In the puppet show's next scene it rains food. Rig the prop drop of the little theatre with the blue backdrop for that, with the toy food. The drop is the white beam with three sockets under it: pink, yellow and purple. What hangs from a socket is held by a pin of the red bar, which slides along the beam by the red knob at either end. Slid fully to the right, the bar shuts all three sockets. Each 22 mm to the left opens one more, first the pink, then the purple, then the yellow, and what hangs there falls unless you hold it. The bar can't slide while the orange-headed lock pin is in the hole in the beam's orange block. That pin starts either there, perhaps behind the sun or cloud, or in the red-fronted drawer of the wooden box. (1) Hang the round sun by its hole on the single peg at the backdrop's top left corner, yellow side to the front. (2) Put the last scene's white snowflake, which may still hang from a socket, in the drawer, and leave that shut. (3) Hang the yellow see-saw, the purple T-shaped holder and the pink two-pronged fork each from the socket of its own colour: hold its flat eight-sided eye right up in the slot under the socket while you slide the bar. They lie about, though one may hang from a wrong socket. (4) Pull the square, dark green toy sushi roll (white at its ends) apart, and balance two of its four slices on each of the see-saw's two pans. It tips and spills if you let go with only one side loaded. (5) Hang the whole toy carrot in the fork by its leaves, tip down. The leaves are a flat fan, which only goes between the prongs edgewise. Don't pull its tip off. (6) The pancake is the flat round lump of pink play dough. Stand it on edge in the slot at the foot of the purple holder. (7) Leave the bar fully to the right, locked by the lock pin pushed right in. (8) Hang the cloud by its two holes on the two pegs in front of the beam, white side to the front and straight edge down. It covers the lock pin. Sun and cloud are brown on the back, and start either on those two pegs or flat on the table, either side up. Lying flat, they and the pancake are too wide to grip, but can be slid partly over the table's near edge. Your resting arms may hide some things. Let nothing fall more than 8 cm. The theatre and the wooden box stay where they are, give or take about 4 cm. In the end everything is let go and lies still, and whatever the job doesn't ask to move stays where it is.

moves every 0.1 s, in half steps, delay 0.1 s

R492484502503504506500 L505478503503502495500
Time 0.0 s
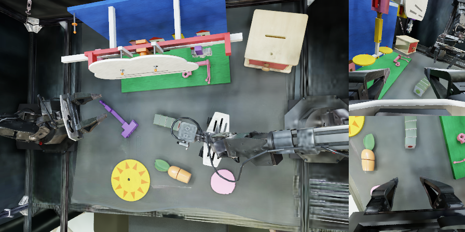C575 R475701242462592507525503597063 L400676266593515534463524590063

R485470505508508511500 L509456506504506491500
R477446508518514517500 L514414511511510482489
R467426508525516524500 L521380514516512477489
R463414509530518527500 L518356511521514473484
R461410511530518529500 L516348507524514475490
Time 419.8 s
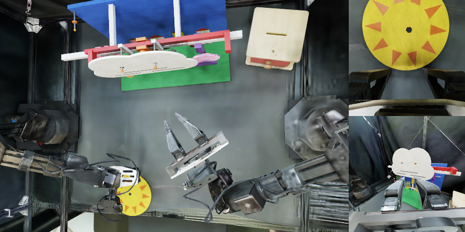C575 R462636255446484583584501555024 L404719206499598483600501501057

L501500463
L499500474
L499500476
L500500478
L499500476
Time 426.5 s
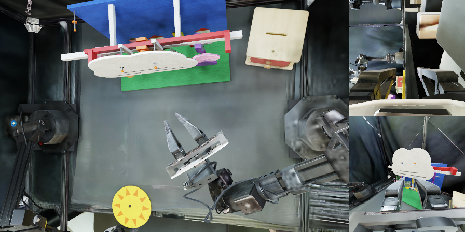C575 R462636255446484583584501555024 L409720156596503527503400499038

L508488498497500496500
L508484498
L508480498
L508480498495498495500
L508480498
L508480498
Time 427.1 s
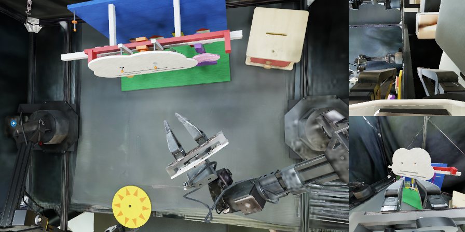C575 R462636255446484583584501555024 L409721156596503526503400499038

L508478498
L508478498
L508478498
L508478498
L508478498
L508478498
L508478498
L506482499
L508482498
L508482498
L506482499
L506482499
L508482498
L506482499
L506482499
L506482499
L506482499
L508482498
L506482499
L506482501
L508474509
L508468519495500497500
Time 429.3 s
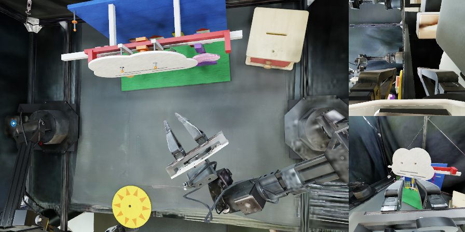C575 R462636255446484583584501555024 L409721156596502527503400499038

L503468526495500497500
L499468527495500497500
L499472525
L500476520
L499476516495500497500
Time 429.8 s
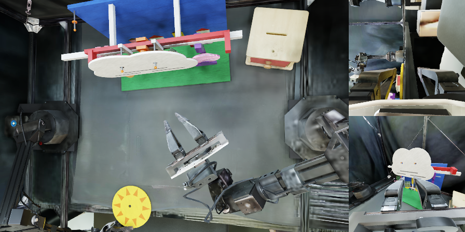C575 R462636255446484583584501555024 L408720161596502527503400499038

L499476516
L500476512
L501482506
L502488502
L502486500
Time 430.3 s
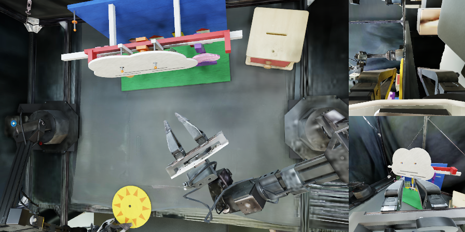C575 R462636255446484583584501555024 L407720164596502527502400500038

L502486500
L502486500
L502486500
L502486500
L502488500
L502488500
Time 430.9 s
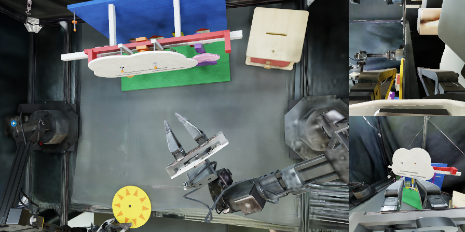C575 R462636255446484583584501555024 L407720164596502527502400500038

L502488500
L502488500
L502488500
L502488500
L502488500
L502488500
L502494502
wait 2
